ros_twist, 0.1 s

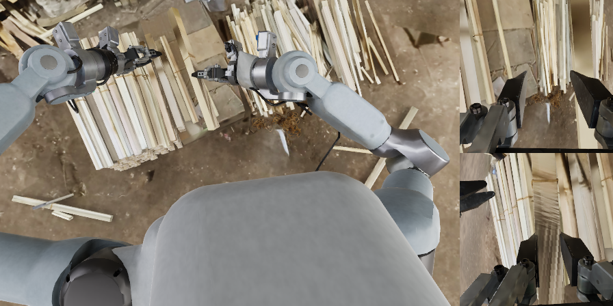R 445 66 412, 33 74 -59, 13 -65 -75, 21. L 499 174 437, 39 -54 -75, 7 -79 61, 40. Camera 96 22 1206, 15 -2 -99, -13 -99 0

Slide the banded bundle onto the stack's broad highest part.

right_twist: {linear: {x: 0.033, y: 0.073, z: 0.021}, angular: {x: 0.07, y: -0.01, z: 0.03}}
right_gripper: {position: 0.000}
left_twist: {linear: {x: 0.003, y: -0.042, z: 0.108}, angular: {x: -0.13, y: -0.02, z: 0.57}}
left_gripper: {position: 0.053}
